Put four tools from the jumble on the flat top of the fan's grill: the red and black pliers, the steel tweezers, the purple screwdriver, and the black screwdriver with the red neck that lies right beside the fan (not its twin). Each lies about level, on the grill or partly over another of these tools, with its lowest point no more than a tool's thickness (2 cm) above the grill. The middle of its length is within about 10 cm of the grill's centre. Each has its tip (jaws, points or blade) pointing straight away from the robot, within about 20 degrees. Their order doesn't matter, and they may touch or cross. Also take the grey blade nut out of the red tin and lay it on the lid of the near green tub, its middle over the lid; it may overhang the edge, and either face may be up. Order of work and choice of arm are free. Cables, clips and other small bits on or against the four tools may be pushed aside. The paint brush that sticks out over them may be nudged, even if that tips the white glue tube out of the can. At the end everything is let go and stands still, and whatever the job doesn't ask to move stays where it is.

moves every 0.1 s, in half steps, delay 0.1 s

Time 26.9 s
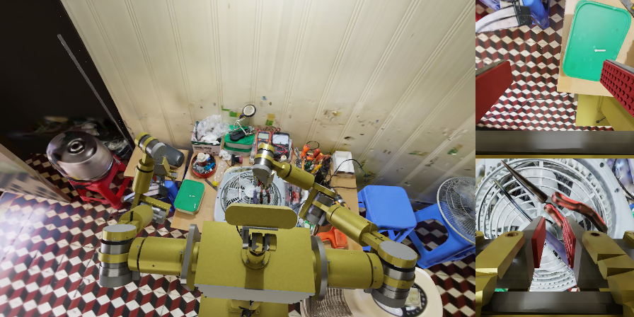C556 R534782395505600504549502413019e589732359 L410783403501600504600499494084e396756358

R607510504488608503505e562530502
R601512507496606506505e578540498
R607514508498604506505
R605516508498606506500
R595520507498608504500
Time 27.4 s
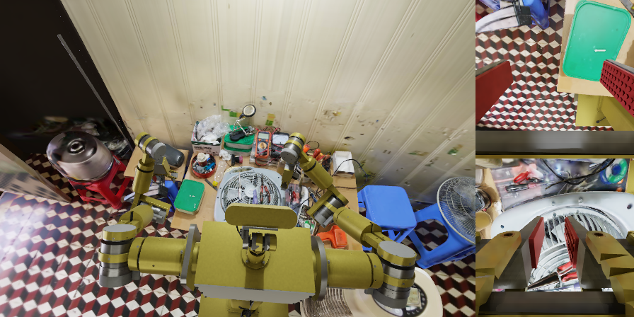C556 R563785397499600496449496414023e602743355 L410783403501600504600499494084e396756358

R591526507498608506500e550546470
R569558507501606510507e549562454
R555586506501602510507
R526606502501594510509
R504616502503586510506
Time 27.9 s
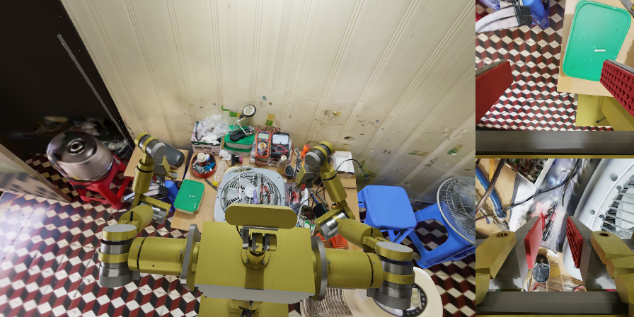C556 R580802400489599503401490497029e611759343 L410783403501600504600499494084e396756358

R494614498500546506500
R490608497498508502500e521532458
R492576499e527516480
R498546496
R500520500
